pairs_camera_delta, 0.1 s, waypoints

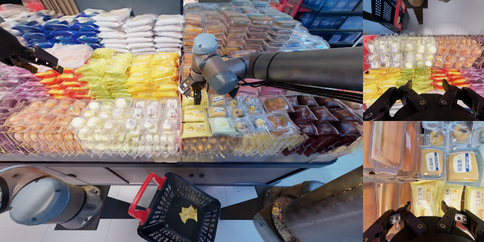R 73 -130 680, -1 36 93, 4 93 -36, 87. L -476 -180 453, 0 19 98, -100 -1 0, 88. Camera 813, 0 -62 -79

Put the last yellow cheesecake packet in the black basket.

R: position x=+0 y=+1 z=-1 rotation rx=-0.2 ry=+0.0 rz=+0.1 grip=-13
